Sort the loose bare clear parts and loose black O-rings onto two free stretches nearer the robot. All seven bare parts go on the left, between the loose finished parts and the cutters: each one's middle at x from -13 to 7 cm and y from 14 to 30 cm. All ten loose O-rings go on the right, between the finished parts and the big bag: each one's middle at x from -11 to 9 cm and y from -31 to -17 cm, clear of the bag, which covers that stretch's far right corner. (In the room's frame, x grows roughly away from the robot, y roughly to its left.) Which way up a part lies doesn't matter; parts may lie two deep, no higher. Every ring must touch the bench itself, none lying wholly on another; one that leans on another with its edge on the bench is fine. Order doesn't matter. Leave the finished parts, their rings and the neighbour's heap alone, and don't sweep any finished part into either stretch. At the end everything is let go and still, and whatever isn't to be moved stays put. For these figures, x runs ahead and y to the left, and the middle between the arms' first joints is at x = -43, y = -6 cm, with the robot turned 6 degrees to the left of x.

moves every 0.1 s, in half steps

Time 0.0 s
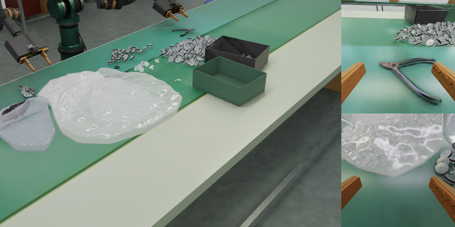C532 R364691650561561450436502424072e268696713 L513691799570537439435498424072e410699890

R511492504504502502500
R522490513510502505500 L501496502
R553484523516504510462e601516399 L501496502
R574488532523506515462e649512382
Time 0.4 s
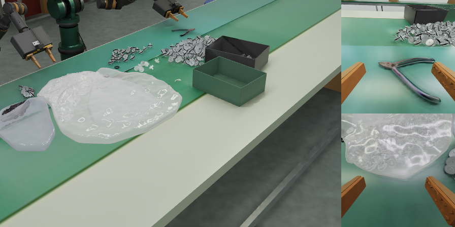C532 R371689653556569453432505427058e285698702 L513691799570537439435498424072e411699890

R601488536525508518471
R620496546532512523482
R629496551533512524493
R629496554533512524500
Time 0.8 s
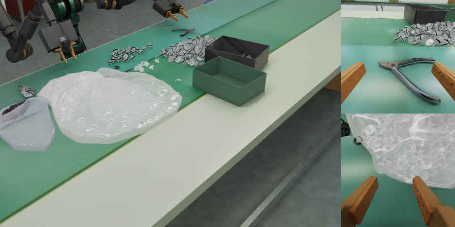C532 R395689661539586467424509435036e328693693 L513691799570537439435498424072e410699890

R627498555535514526500
R624498555534514528500
R623500556533514530500
R620504556530514530500
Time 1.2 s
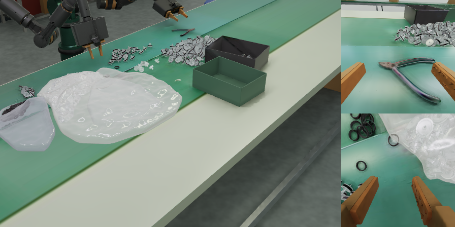C532 R421689672516598486415507448035e358676697 L513691799570537439435498424072e410699890

R601518548525512526500
R583530540521510524500
R553532529515506518500
R530524520509504511500
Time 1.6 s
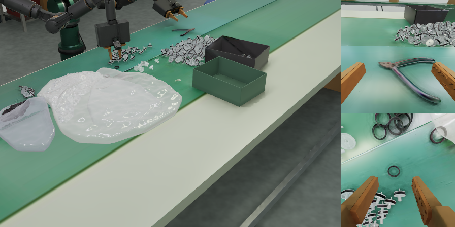C532 R437694678503600497411501455035e371662698 L513691799570537439435498424072e410699890

R510516512505502506500
R499506508
R497502505
R497504505
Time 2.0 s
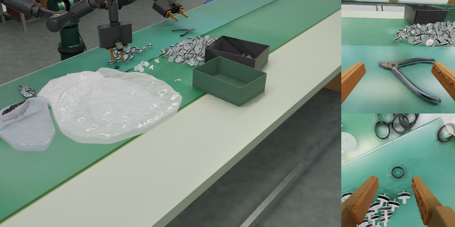C532 R439695678501600498411501455035e372660698 L513691799570537439435498424072e410699890

R496504508
R495504507
R495504507
R497504505
R498502507
R495502507
R495504507
R497504505
R497504505
R495504507
R495504507
R498502507
R497502505
R497504505
R495504507
R495504507
R497504505
R497504505
R496502508
R496502508
R497504505
R491510511
R487516516
R490530516503498503500
R490540513
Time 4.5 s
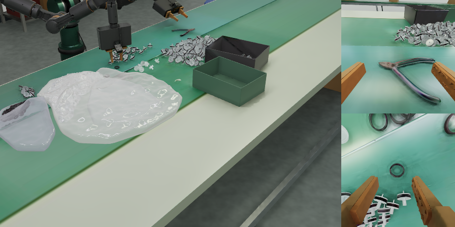C532 R437699680501600499411501455035e371663699 L513691799570537439435498424072e410699890

R492542509
R494542508
R495534507
R495524507
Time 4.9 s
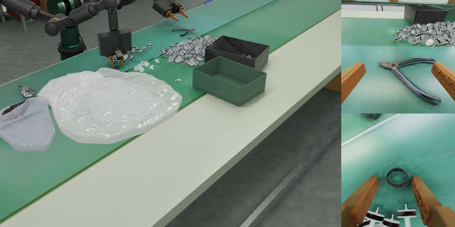C532 R437706681501600499411501455035e369665700 L513691799570537439435498424072e410699890

R495512507503498503485
R495506507503498503485
R495504507501498502492
R495504507
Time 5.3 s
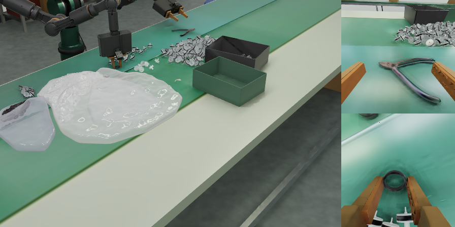C532 R437706680501600499411500455024e368666700 L513691799570537439435498424072e410699890

R495504507
R497504505
R495504507503500500506
R497502505
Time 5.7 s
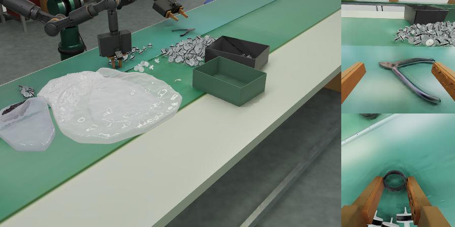C532 R437706680501600499411501454023e368666700 L513691799570537439435498424072e410699890

R498502504
R498502504
R498502504
R497502505
R497504505
R498504504
R498494504 L497492487503502500500
R498486504 L492484472505502503500
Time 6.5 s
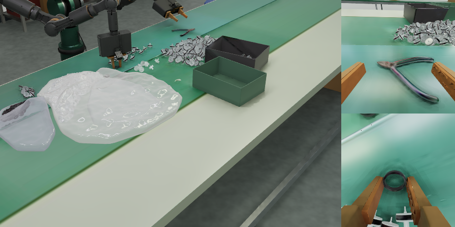C532 R437706681501600499411500454023e368666700 L512690798569539439434498425072e412699886

R495472504501504502500 L483486436510506505464
R491462502501508502500 L473490405514510507464
R483460501501524502500 L464496379518512509472
R473462499500538500500 L459502362521514509484
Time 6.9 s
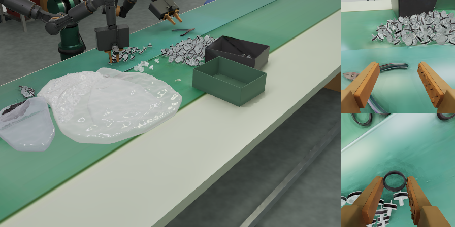C532 R434698680500600499405500467023e369665701 L506691778562551441429504429040e421703865

R460478499500554500500 L457502356519518510495
R452492499501566502500 L458502357520518512500
R445506500503574500500 L458502357520518512500
R442512499502580499500 L457500356517518511500
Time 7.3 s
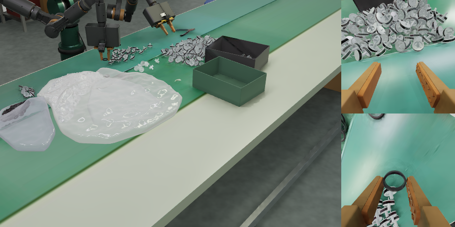C532 R424696678500600499402501520023e366669705 L496693748549566443420507440037e431699838

R439516499501582502500 L458504357517518511500
R439516499501582502500 L458504357517520511500
R439514499501582502500 L458502360517520511500
R439514499501582502500 L458502360516520513500
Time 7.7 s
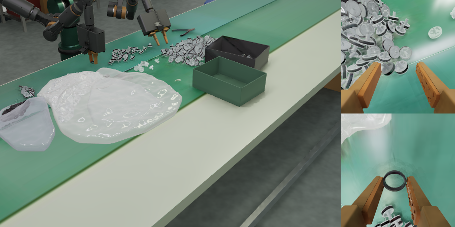C532 R411699677500600499433501575023e362675713 L487696719534578447412507454037e437686814

R442514499502578499500 L458502360516522513500
R445514500502574499500 L458504360515522511500
R454514502501562502500 L465500378512520511500
R463512503501550502500 L469498395509516511500
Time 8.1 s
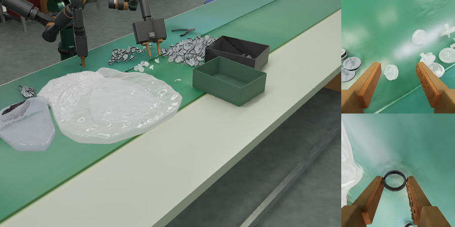C532 R400701675500600499479501598023e359678719 L479698692519585451405502468037e443668796

R476512502503532500500 L481502425505510506500
R484516503503518500500 L490506451504508502500
R493510504500508500500 L495504478
R498504504 L502498496
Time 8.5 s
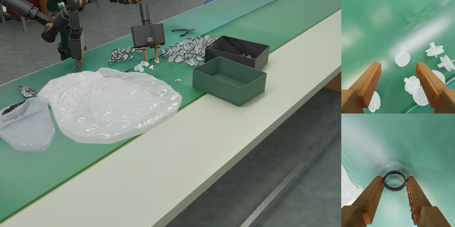C532 R397703675500600499492501600023e357679721 L476700683514587453404501472037e445658789

R498502504
R498502504
R500502506
R498502504
R498502504
R500502503
R500500503
R498500504
R500502506
R500502506
R498502504
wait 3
R503502503 L499502498501488502500
R503504503 L496502495501478502500
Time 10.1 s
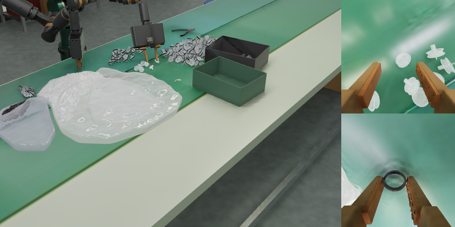C532 R397704676500600499492501600023e357680722 L476700683517587454406500467037e444657788

R501510502 L497514487500468500500
R500512500 L499528480498462501500
R498510501 L500530482500478500500
R498508501 L504526486502494499500
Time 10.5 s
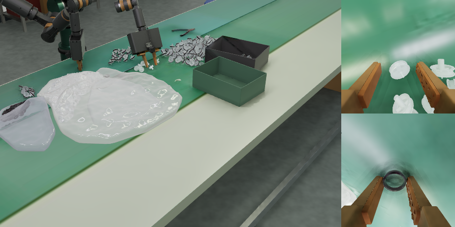C532 R397705676500600499492501600023e357680722 L476705679525587458414500449037e442653785

R501504502503500500514 L504514492500498500487
R501502502503500500510 L500502497500498500487
L499498498500500500481
L499500498500500500486
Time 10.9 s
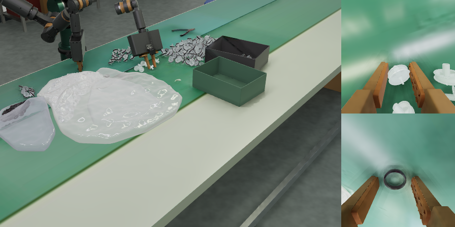C532 R398706676500600500492500600034e357680722 L477706679526587458415500448021e442651785

L500500500500500500491
L500500500500500500491
L500500500500500500491
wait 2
R500488500 L498492501
R500476500 L498484501
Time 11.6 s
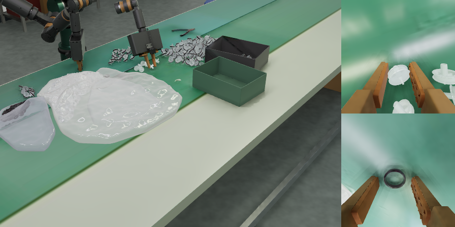C532 R397705676499600500492500600034e358679722 L477705679526587458415500448021e442652785

R507458496500512500500 L499474511
R513444494498522501500 L501466523500496500490
R530448486497546500500 L503470544500492500490
R540458479499566498500 L506474560500490500490
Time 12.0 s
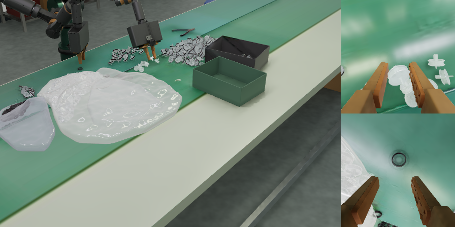C532 R401695674499600500519500598034e365673720 L477697685528587459417501445021e439657787

R550474476499584498500 L510494583500486503490
R558486472499598498500 L513504599500484503490
R559492474500600500500 L513512609501482502490
R561492473500598500500 L516512612501480502490
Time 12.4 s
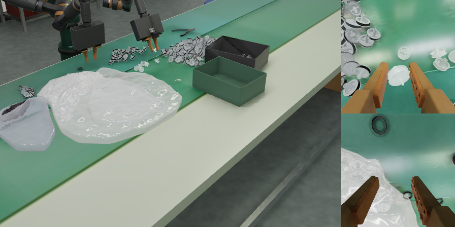C532 R413692668500600500581500559034e373663718 L480696706532587463424500435021e434671797

R561492473500598500500 L517512614500480500490
R559494474499600498500 L517510614500482500490
R552502475499590498500e517474467 L515512611500482500490
R546510477500578500500e509484464 L515510605500482500490
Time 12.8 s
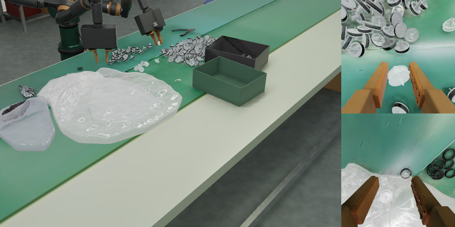C532 R425692663501600499600499491034e378656714 L484697730537587468434500425021e430682807

R530530480498556501500 L512510586500486500490
R521544488500534500500 L511508569500488500490
R509540495501516502500 L506512547500492500490
R502530499 L503514529
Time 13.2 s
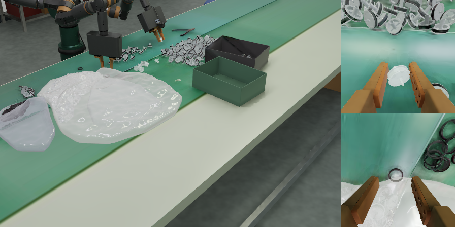C532 R429699660501600499595499469034e378656711 L486699743540587471440500420021e428688814

R498516501e489516491 L500510513
R498506501e491514489 L500504503
R497502497
hold
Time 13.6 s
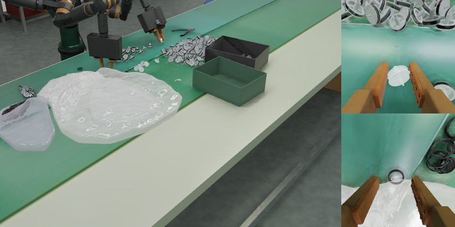C532 R429701660501600499595499469034e376658710 L486700744540587471440500420021e428688815

hold
hold
R500506497 L500502500500498500490
R498510494 L501504502
R499520496 L501508502
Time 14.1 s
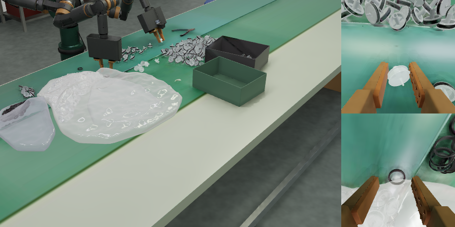C532 R429702659500600499595499469034e376659709 L486701744540587471440500420021e427689815

R500526500 L500510500
R498522501e486520493 L500510500
R499516498e487518490 L498508501
R497508497499500498486 L498504501498500501515
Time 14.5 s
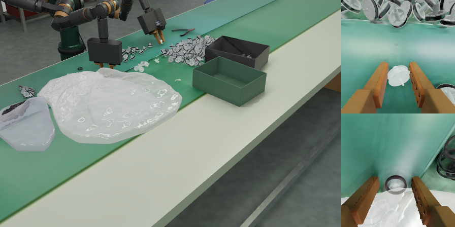C532 R429706659500600499595499469031e374661708 L486702744540587471441500420024e427689816

R498502501499500498486 L500500500498500501515
R500502500500500500492 L501500502500500500509
R497506503e495506494 L500500500
R494498502
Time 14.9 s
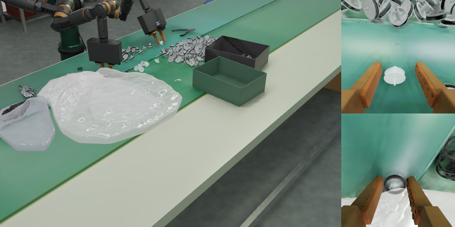C532 R429706660501600499595499469024e374662708 L486702744540587470441500419036e427689816

hold
R500500500500500500506
hold
R495494504500498500500 L500490500
R491490511500494500500 L500480500
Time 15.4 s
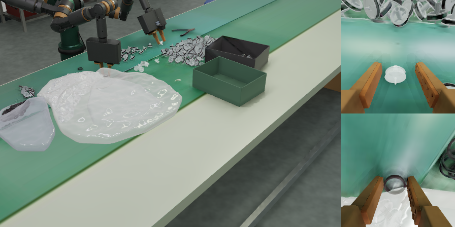C532 R428705660501600499595499470024e373663709 L486702744540587471441500419036e427689816

R478486521500486500500 L500472494500498500500
R469482531500480500500 L499466490
R455488546500474500500 L496478467501492502500
R444496555500468500500 L492492444501486504500
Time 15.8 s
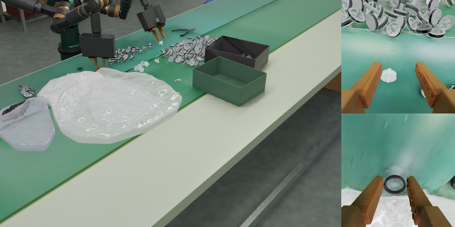C532 R419702668501600499599499487024e370667716 L486697739540588473445500417036e428684809

R435500565500462500500e459544553 L486498412502480506500
R429500571502458499500e453544556 L483500389504476507500
R432502565500462500500 L479498376504474507500
R439504562500466500500 L480498371502470506500
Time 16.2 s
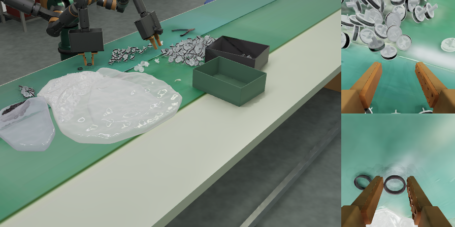C532 R405702681501600499599499516024e361675727 L482699716540590483462500407036e428667793

R450504550500472500500 L483496386504474505500
R460504539500478500500 L487492407504480502500
R474506525501484502500 L497496437503488500500
R484510516502490499500 L503500461502494499500
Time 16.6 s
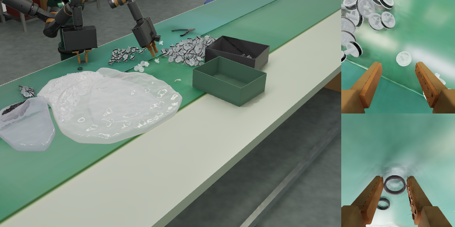C532 R398703689500600500595500531024e356678733 L480699699540591490475501403036e434646781

R494506508 L505502481
R497502503 L505494496
hold
hold
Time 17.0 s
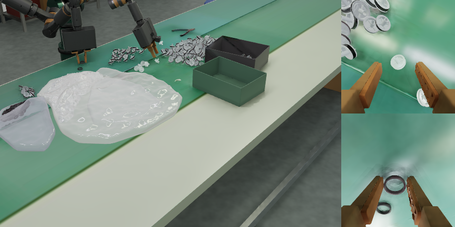C532 R397704689501600500595499532024e355679734 L480699697540591491476500403036e436641780

hold
hold
R500502500500500503500 L500508500
R500504500 L499516498
R500508500 L504524499
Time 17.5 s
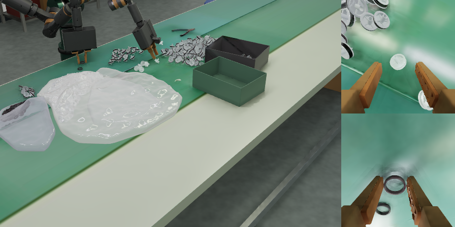C532 R397704689500600500595500532024e355679734 L480701697540591491476501403036e436641780

R500512500 L512528498
R500510500 L512524498
R500506500 L510516499
R500504500501500502514 L504506499498500501488
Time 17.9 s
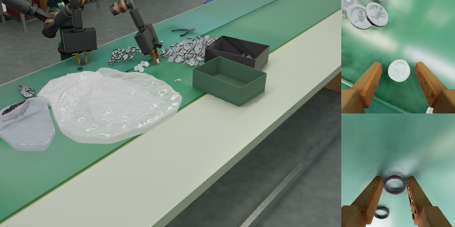C532 R397706689500600500595500532027e354679735 L482706697540591491476501403033e438641780

R500502500501500502510 L502500499498500501488
L500500500500500500494
hold
hold
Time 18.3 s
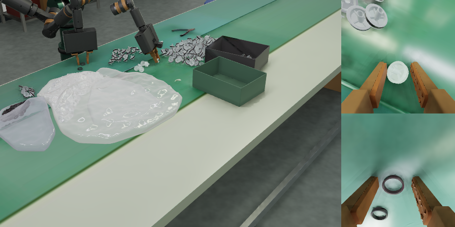C532 R398706690500600500595500533035e354679734 L482706697540591490476500403025e438641780

hold
hold
L500500500500500500487
L500502500500500500487
L500502500500500500493
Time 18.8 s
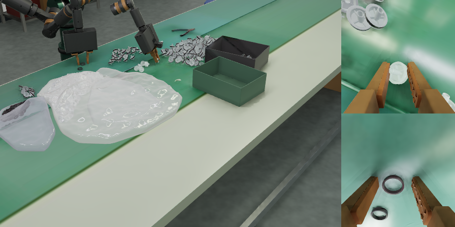C532 R398706690500600500595500533035e354679734 L482706697540591490476500403018e437642780

L500500500500500500494
L500500500500500500494
L500500500500500500504
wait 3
R500488500 L499492508
R502478499 L497486515500502500500
R523468493497486490500 L493478532500506503500
R542462485496472483500 L492468549501510502500
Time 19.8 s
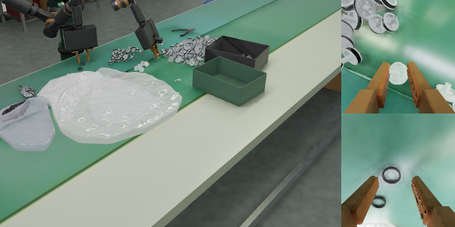C532 R400702689503600500592497539035e356678732 L482701702539591489473501404018e434650783

R572470473490454472500 L487466568500514503500
R597478463483438464500 L487464584500516503500
R613482457475428461500 L486472595500518503500e483584551
R625482452467424457500 L489476601498520501500e497580555
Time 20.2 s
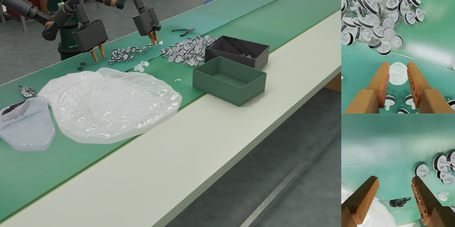C532 R423696681533594493559485579035e356680725 L480692720537592484460500408018e427666792

R610484457463432463500 L494494605500520500500
R598488462463440468500 L493508603500520500500
R576500470471458478500 L493522597500520500500
R556512476480474486500 L494532592500518500500
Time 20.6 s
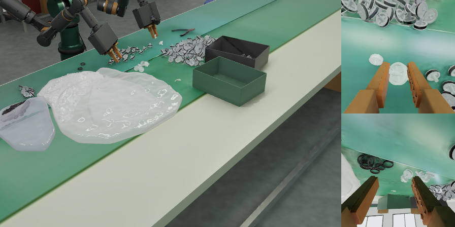C532 R443694674556582489522498597035e353683716 L478694741534592479446500416018e426680805

R541528486489488493500 L495538575500514500500
R530538493 L495540559500510500500
R521532498 L497530539500508500500
R514524498 L498520525
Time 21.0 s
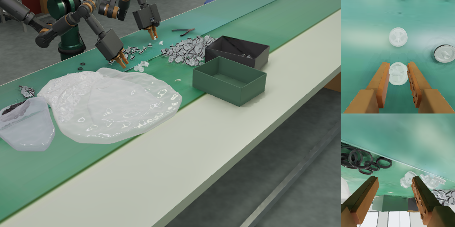C532 R449700672557581488519501598035e352684715 L478700752532592476440500420018e425689815

R507512499 L499508511
R502504499 L500504503
hold
hold
hold
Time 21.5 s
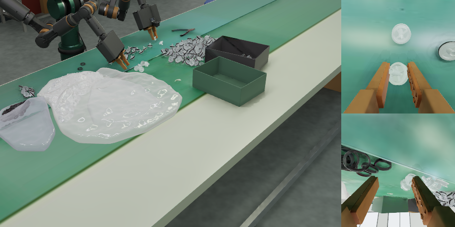C532 R449701672557581488519501598035e352684714 L478701753532592476440500420018e425689816

R502504496500498500475 L500502500
R502508493501498502475 L500504500499502498500
R505512490501498502484 L500508500
R511516491500500500495 L500512500
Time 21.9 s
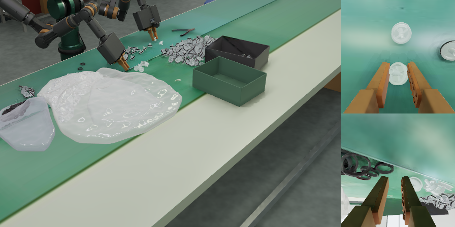C532 R450704671557582490518500598013e352684713 L478702753533591475439500420018e424690817

R510518494 L500510500
R510520497 L500508500
R509516498 L500504500500500500514
R507510499 L500502500500500500514
